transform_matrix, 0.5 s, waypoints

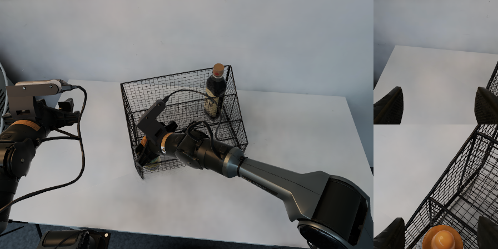R 268 148 199, 38 64 -67, 86 -51 0, 56. L 273 334 343, 85 16 -50, 16 -99 -6, 55. Camera -36 1 789, 53 5 -85, 8 -100 0
right matrix: 0.347 0.858 0.379 0.268 0.577 -0.514 0.635 0.148 0.740 -0.002 -0.673 0.199; gripper: 0.056
left matrix: 0.505 0.156 0.849 0.273 0.030 -0.986 0.164 0.334 0.863 -0.057 -0.502 0.343; gripper: 0.055

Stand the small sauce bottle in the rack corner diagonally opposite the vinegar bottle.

right matrix: 0.387 0.848 0.363 0.255 0.602 -0.530 0.597 0.127 0.699 -0.013 -0.715 0.224
left matrix: 0.504 0.156 0.849 0.274 0.030 -0.986 0.164 0.334 0.863 -0.057 -0.502 0.343; gripper: 0.056
